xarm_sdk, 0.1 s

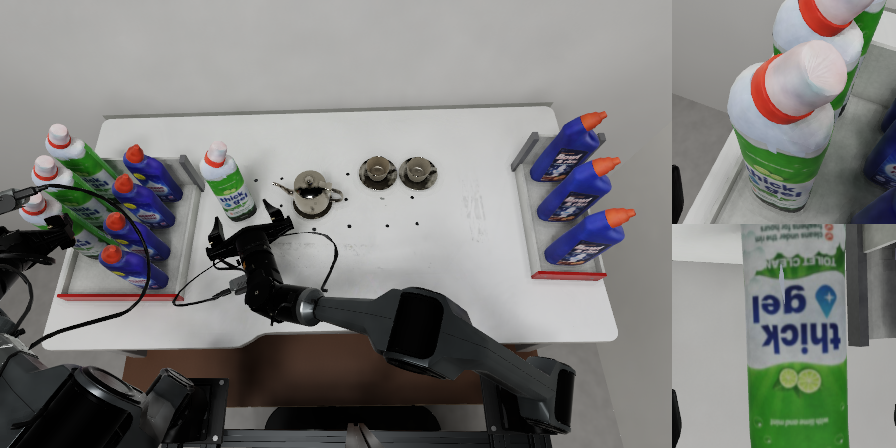R 340 206 144, 87 35 -35, -37 93 1, 91. L 267 522 259, 72 26 -65, 34 -94 0, 99. Camera -11 7 862, 41 2 -91, -2 -100 -3
right.set_servo_cartesian([340.5, 205.8, 143.9, 178.7, 69.4, -159.3])
right.set_gripper_position(777)
left.set_servo_cartesian([267.3, 521.9, 259.1, 179.7, -49.8, 20.0])
left.set_gripper_position(840)

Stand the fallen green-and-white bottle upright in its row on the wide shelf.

right.set_servo_cartesian([349.4, 161.2, 145.6, 163.3, 63.4, -182.3])
right.set_gripper_position(781)
left.set_servo_cartesian([263.1, 474.2, 268.1, 179.5, -48.1, 19.6])
left.set_gripper_position(850)
